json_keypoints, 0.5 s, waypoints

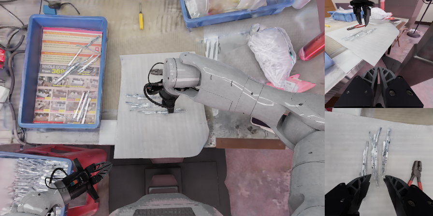R 356 -11 51, -2 21 -98, 100 5 0, 36. L 117 193 29, 43 -70 -57, -85 -53 0, 0. Camera 147 1 866, 21 0 -98, -2 -100 0
{"right": {"points": [357.5, -36.2, 168.1, 327.5, -12.7, 50.9, 383.8, -9.9, 50.6]}, "left": {"points": [64.7, 276.4, 97.8, 108.2, 187.4, 29.4, 125.2, 197.9, 29.5]}}

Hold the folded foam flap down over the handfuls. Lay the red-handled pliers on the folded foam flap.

{"right": {"points": [387.2, -40.2, 171.6, 355.1, -16.6, 54.3, 416.7, -14.1, 54.1]}, "left": {"points": [65.6, 276.3, 86.8, 109.2, 187.3, 18.4, 126.3, 197.8, 18.5]}}
